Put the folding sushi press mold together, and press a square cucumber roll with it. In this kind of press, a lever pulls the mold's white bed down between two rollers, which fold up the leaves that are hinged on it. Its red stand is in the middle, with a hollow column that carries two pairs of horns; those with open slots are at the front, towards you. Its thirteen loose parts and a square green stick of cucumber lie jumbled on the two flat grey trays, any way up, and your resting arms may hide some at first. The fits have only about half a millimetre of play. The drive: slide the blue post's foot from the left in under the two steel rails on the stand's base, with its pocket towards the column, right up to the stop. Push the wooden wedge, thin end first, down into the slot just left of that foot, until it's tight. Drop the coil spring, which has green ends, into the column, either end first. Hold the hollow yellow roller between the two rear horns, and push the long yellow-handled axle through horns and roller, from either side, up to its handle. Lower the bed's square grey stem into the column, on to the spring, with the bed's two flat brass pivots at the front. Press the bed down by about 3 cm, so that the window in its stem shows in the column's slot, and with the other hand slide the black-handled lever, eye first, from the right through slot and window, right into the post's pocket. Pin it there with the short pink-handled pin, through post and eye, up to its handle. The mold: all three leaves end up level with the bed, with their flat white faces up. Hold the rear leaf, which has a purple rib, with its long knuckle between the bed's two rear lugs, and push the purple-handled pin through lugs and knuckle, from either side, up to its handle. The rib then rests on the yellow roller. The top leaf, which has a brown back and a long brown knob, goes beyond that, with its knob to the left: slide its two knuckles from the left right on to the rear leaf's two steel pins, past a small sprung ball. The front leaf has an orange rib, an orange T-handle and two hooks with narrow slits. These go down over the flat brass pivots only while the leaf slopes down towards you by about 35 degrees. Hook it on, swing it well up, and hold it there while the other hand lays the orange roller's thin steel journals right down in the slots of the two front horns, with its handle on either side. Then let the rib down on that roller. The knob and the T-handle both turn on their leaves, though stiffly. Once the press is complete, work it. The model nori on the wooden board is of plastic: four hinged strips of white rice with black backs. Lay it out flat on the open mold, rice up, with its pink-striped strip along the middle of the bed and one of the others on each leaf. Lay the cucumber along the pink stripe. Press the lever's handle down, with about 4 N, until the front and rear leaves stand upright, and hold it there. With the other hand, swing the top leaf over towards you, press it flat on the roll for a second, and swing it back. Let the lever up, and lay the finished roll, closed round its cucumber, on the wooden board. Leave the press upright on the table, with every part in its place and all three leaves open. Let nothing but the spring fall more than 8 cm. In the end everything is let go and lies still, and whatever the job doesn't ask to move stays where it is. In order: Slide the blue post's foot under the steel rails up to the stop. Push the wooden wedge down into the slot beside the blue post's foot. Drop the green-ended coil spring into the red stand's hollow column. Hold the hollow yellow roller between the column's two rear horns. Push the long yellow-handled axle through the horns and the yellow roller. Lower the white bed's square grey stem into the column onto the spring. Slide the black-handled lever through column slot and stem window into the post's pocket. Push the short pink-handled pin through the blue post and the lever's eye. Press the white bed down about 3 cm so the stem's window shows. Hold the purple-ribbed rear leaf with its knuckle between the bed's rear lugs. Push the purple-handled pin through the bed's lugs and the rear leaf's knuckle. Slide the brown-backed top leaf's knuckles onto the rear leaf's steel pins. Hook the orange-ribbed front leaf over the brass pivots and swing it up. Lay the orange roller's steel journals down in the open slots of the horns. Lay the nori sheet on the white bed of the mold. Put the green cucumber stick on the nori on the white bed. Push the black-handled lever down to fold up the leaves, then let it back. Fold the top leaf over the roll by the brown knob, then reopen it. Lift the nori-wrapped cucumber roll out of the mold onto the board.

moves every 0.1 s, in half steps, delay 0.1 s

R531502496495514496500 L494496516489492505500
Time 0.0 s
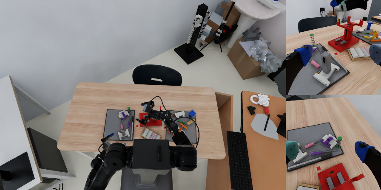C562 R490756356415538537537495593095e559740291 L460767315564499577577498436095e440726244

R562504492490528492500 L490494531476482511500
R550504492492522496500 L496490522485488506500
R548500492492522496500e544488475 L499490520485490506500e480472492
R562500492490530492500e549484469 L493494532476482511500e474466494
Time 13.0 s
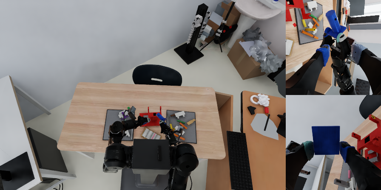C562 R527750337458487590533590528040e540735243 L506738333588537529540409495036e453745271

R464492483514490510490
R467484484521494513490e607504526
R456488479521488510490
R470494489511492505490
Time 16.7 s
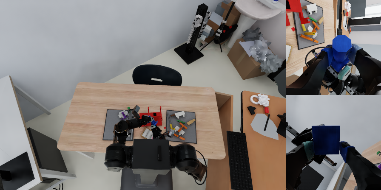C562 R513743330456455578515582556040e570738263 L512741336587538531541409494024e459746272

R500502500499500498510e510498515 L502498499500500500477
hold
hold
hold
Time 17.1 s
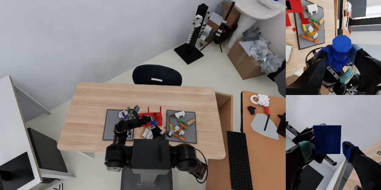C562 R513743330455455577515581556050e571737265 L512741336587538531542409494024e459746273

hold
hold
hold
hold
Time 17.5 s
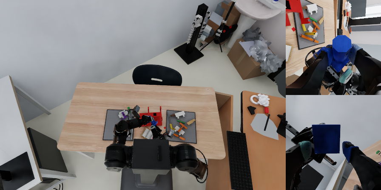C562 R513744330455456577515582556050e571737265 L512741336587538531542409494024e458746273

R508508483 L490514510512502511490
R516518467 L477530520525506522490
R523538463493498493500 L471540529529506524490
R525552466487496487500e530482501 L467544537528500527490
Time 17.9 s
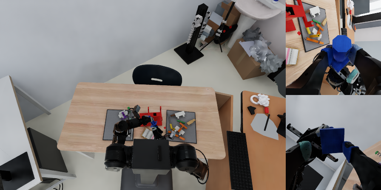C562 R515745327456455578516581556051e573736264 L510744338585541532548414481024e456746273

R525556490483498478500e535480515 L472544526527504525490
R520556511480496470500 L473546524527506525490
R517550522479496469540 L473552524526506524490
R515552519477496470540 L475554524526506524490
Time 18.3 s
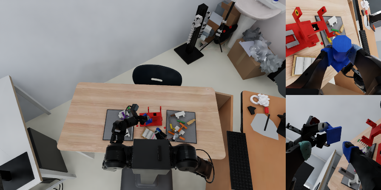C562 R520756326448474582529584545058e578733265 L504752344578548540561431462024e452744273

R514550517478496471529 L473558524527504525490
R515550519478496471511 L473562524527504525490
R515548519478496471500 L473568521524506525490
R514548520478496471500 L473572521524506525490
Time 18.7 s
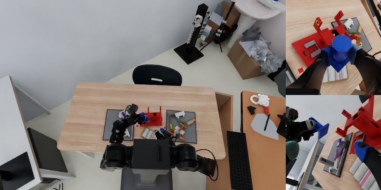C562 R524768329444501583547583531093e582730267 L500761351571551548570452447024e450744273

R514548520479496473500 L471572522526506524490
R515550519479498473500 L473572524526506524490
R510530510488498482500 L482548512513502515490
R502508503497498495500 L483546514515502514490
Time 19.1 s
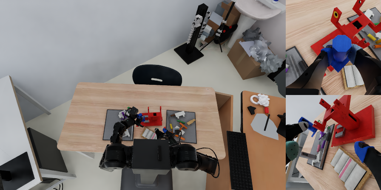C562 R527777333445523580561576520093e583729269 L495775355565553555574474438024e449743274

Re493504486 L482550520523504516490e488494518
Re492506481 L482554512513504515490e486494519
L483544511512502514490
R496500498 L484536516513502513490
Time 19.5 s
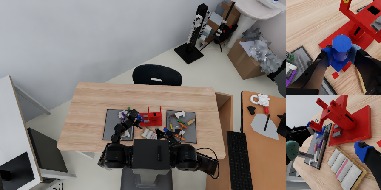C562 R527778334445525580563575520093e583729268 L492783357562552559573489433024e447743276

L486536512510502510490
L490530510507500507490
L495520506506500505490
Re490506482 L501516504
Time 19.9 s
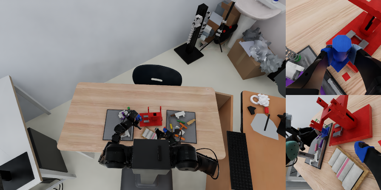C562 R527778334445525580562576520093e583729268 L490789360559551563573499432024e448743279

Re489506481 L505512504
L507512503
L508514502
L508516502
